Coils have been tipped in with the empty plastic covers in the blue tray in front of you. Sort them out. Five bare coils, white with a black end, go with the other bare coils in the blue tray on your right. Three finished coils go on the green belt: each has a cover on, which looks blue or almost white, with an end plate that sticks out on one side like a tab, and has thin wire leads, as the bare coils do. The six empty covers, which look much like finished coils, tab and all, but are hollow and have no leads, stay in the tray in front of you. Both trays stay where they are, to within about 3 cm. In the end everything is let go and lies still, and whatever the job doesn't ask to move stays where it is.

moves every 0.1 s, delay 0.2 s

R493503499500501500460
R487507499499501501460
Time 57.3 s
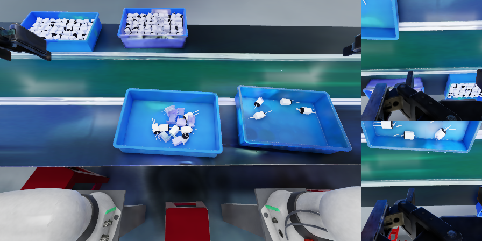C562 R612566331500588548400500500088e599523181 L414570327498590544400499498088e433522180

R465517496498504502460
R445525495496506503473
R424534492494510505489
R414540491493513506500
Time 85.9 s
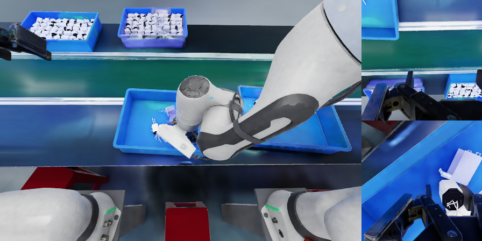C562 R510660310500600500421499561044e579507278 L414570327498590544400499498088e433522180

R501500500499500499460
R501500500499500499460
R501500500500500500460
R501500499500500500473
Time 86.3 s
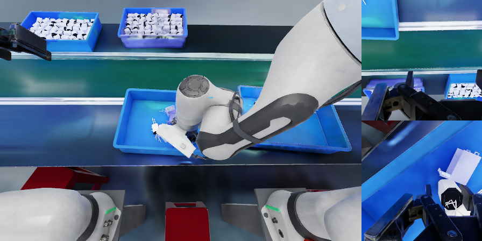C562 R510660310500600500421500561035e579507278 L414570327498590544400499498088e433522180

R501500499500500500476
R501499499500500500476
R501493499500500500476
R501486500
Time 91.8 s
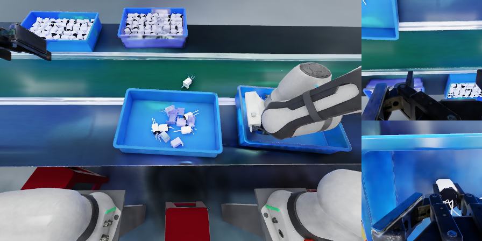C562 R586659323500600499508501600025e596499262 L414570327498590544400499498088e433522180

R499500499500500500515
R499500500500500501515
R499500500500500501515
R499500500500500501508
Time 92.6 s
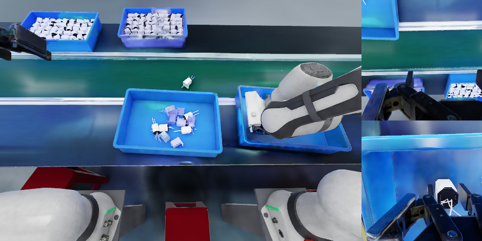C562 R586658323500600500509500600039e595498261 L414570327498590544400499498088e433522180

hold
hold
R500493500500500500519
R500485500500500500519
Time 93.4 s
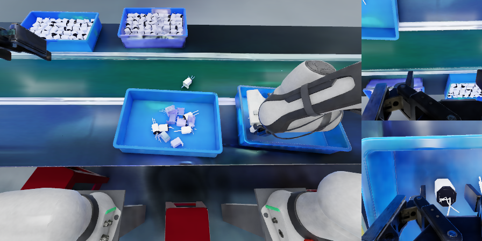C562 R586655322498600499509501600058e592498255 L414570327498590544400499498088e433522180

R461449503501493499500
R449465502500492499500
R430482503499489500500
R415494503497488500500
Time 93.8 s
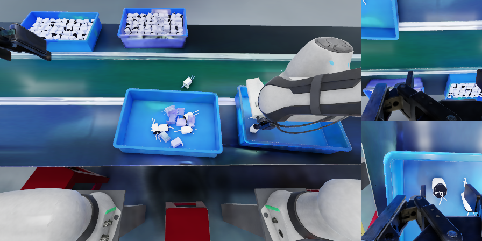C562 R579639323500600501502499600058e586498233 L414570327498590544400499498088e433522180

R403499504496486501500
R395503504495485501500
R392506506494484502500
R390508507493483502500
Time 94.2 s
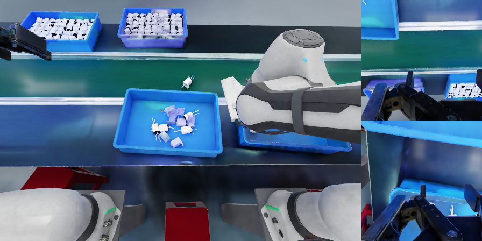C562 R557634322502600505486495599058e584499229 L414570327498590544400499498088e433522180

R389510509493484503500
R387512511493484503500
R392517512492487504500
R396522512491489505500
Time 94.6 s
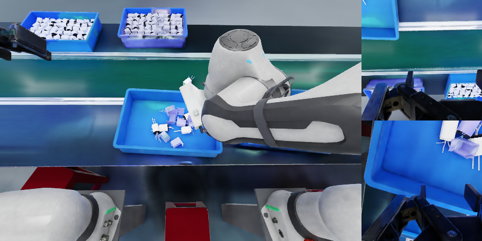C562 R528634321504600507466495594058e583498242 L414570327498590544400499498088e433522180

R410530512491492504500
R424536512492495503500
R445544513493497501500
R460549514495499500500
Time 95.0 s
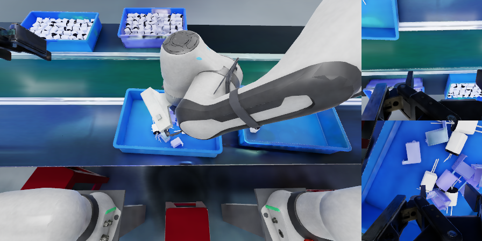C562 R500637321501600505451496587058e583502268 L414570327498590544400499498088e433522180

R476545515496501499500
R486540516498502499500
R491533516499503499500
R494529516500504500500
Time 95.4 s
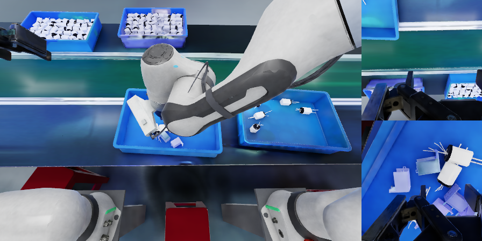C562 R489647321500600501447499585058e577511283 L414570327498590544400499498088e433522180

R494522514500504500500
R494518514500504500500
R495514513500504500500
R495513514500504500500
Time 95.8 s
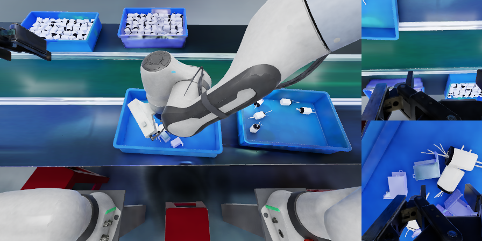C562 R488652321500600500447500585058e575514287 L414570327498590544400499498088e433522180

R495513514500504500500
R496513513500504500500
R496513511
R497513505
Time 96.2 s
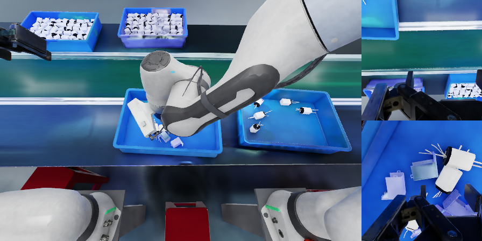C562 R488652323500600501448499585058e575515288 L414570327498590544400499498088e433522180

R498510501
R500506498
R501501498
R502497498
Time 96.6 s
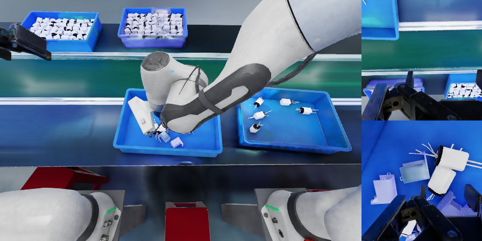C562 R487656325500600500450500587058e574518291 L414570327498590544400499498088e433522180

R503495499
R503495499
R503495499
R503495499
R503495499
R503495500
R503496499
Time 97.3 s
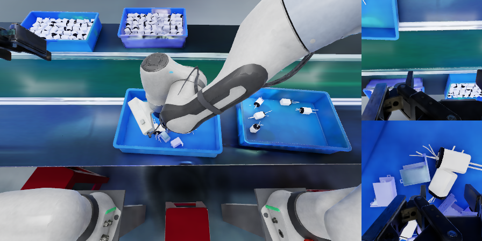C562 R486657325500600499450501586058e574519292 L414570327498590544400499498088e433522180

R503498498
R503500498
R503501497
R502502497
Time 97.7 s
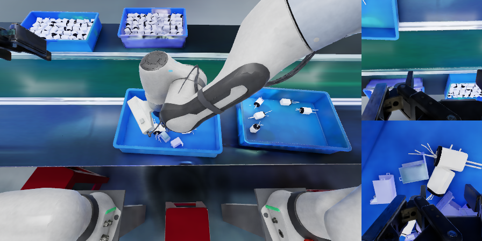C562 R486655325500600500450500586058e574518291 L414570327498590544400499498088e433522180

R502501498
hold
hold
hold
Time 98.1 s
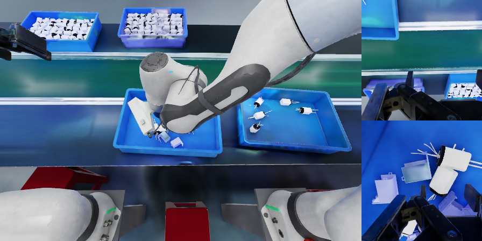C562 R487656324501600500449500586058e574518291 L414570327498590544400499498088e433522180

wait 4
R495504503
R492508506
R490514507
R488521508
R487523506
R486524505
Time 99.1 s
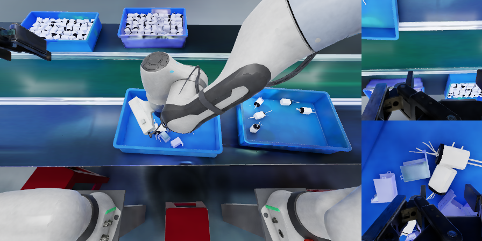C562 R488656325501600501450500587058e574518291 L414570327498590544400499498088e433522180

R492519501
R498513498
R499510499
R498509500
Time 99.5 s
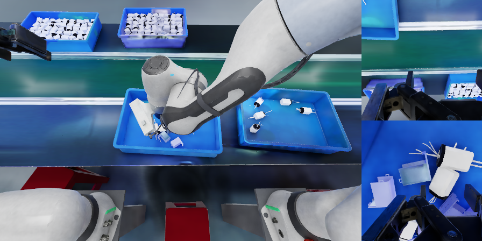C562 R487659325501600500451500587058e573519292 L414570327498590544400499498088e433522180

R498508501
R498507502
R497507502
R498507502
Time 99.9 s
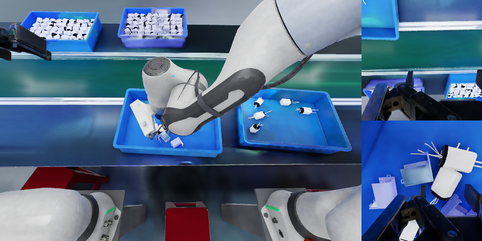C562 R488659324500600500450501587058e573519292 L414570327498590544400499498088e433522180

R497507502
R497507501
R497506500
R496505500
R496502501
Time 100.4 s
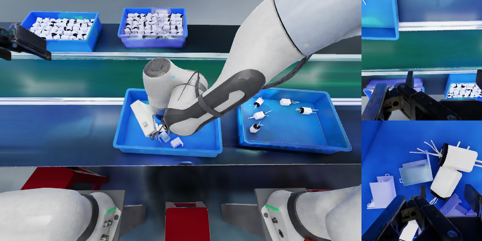C562 R488660325501600500450500586058e573519293 L414570327498590544400499498088e433522180

R496500502
R496498503
R497498503
R499499502
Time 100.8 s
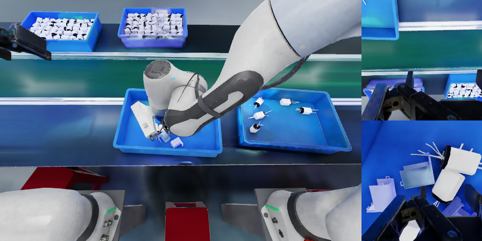C562 R488661324500600500450500586058e572520293 L414570327498590544400499498088e433522180

hold
hold
hold
hold
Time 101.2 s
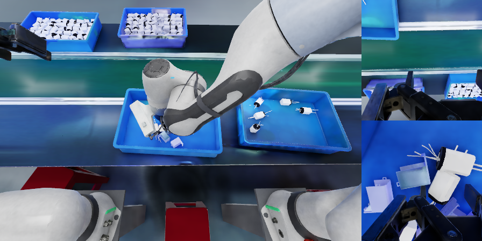C562 R487661325500600500450500586058e572520293 L414570327498590544400499498088e433522180

R501500499499500500460
R501499499499500500460
R501499499499500500460
R500499499499500500460
R500499499499500500470
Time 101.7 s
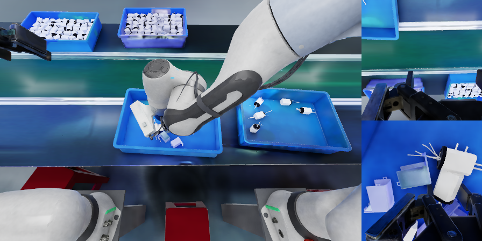C562 R487661325500600500450500586035e572520294 L414570327498590544400499498088e433522180

R500499499499500500470
R500493499499500500470
R500486499
R500472499
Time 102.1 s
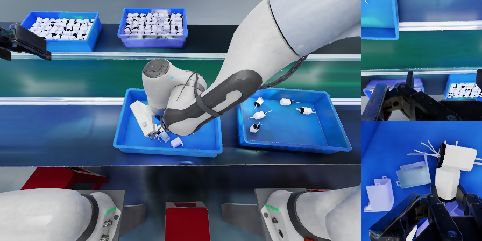C562 R487661325500600500450500586031e572520293 L414570327498590544400499498088e433522180

R501458499
R509447500
R518441501
R534443501503499500490
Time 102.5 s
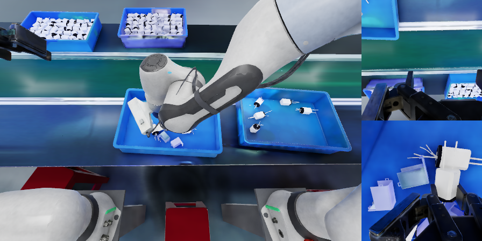C562 R485657325500600498451502587031e574519292 L414570327498590544400499498088e433522180

R548449500503499499490
R568460498503498499490
R581467498503498498490
R595475499504499498490
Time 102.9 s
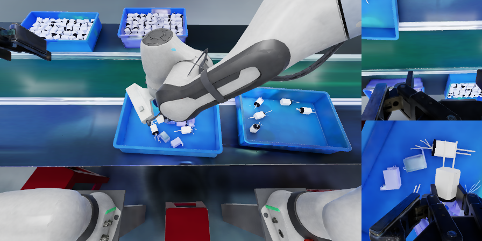C562 R489642327498600496451502587031e579511284 L414570327498590544400499498088e433522180

R604480501506499497490
R611487503507500497490
R615491504508500497490
R617493505509500497490
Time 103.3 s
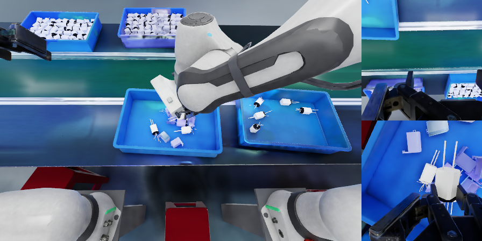C562 R511635326497600492450505586031e585502267 L414570327498590544400499498088e433522180

R617494506509500498490
R616494506508501498490
R614494506507501498490
R612494505506501499490
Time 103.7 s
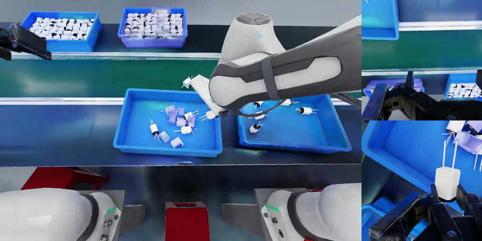C562 R541635328499600494449505586031e586497249 L414570327498590544400499498088e433522180

R609495505506501499490
R603498503506501500490
R598502502506500499490
R589508501505500498490
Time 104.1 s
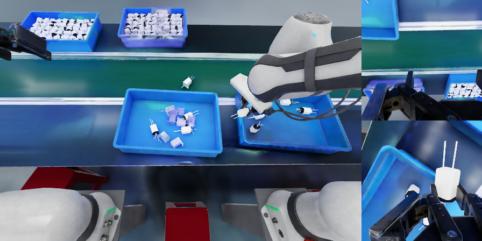C562 R572635330499600495450504587031e589497241 L414570327498590544400499498088e433522180

R582513500505499497490
R571521499504499498490
R562529500503498498490
R550540500
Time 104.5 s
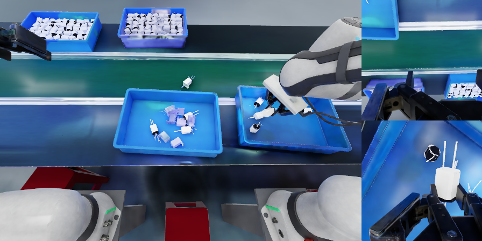C562 R597637331499600497451502587031e592497243 L414570327498590544400499498088e433522180

R540548500
R527552500
R518553499
R510543500
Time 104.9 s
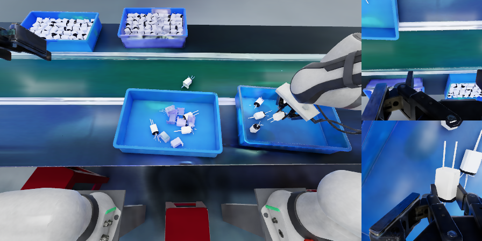C562 R611646331500600499450501587031e597497253 L414570327498590544400499498088e433522180

R506532502
R505518504
R505507505
R506500505503502499490
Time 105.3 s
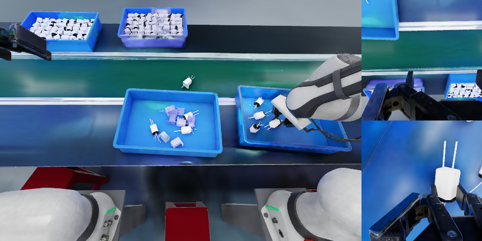C562 R613659330499600497449502586031e605500266 L414570327498590544400499498088e433522180

R506497504503502499490
R506498504503501499490
R506498503503501499490
R505498501
